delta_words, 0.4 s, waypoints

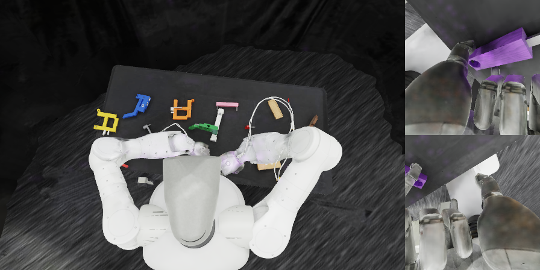R 108 1182 185, -1 100 -1, 99 1 16, 52, tips -51 -66 201, -49 -128 202, -24 -78 98, -3 -82 92, 18 -87 80. L -11 1271 241, 4 99 -17, 98 -1 19, 49, tips -49 65 199, -49 125 200, -25 75 101, -5 78 96, 15 80 86. Camera 1288, -1 96 30, 100 1 0

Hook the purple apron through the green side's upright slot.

R right 0 tipaway 0 open 3t500500500i500501500 L right 2 down 2 near 4 tipaway 0 close 17t503506499i503492499l500500500
